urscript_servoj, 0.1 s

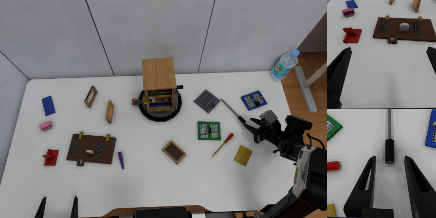R joints -25 110 -44 -16 48 -41, 385 -374 39, 70 47 -53, 55 -83 -1, 37. L joints 2 1 -4 8 -1 1, 120 329 101, 99 2 -15, 1 -100 -4, 97. Camera 72 -12 879, 42 -1 -91, -5 -100 -1
servoj([-0.4378, 1.9129, -0.7730, -0.2708, 0.8304, -0.7198]) # right
rq_move(158) # right
servoj([0.0314, 0.0238, -0.0666, 0.1464, -0.0221, 0.0256]) # left
rq_move(0) # left

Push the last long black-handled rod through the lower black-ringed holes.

servoj([-0.4335, 1.9164, -0.7734, -0.2748, 0.8294, -0.7162]) # right
rq_move(157) # right
